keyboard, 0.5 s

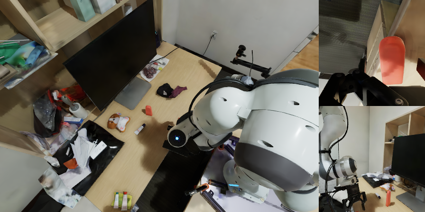R 129 889 312, 17 90 40, -93 2 36, 79. Camera 921, 0 88 47, 100 0 0

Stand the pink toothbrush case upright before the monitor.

> a1 f9 x1
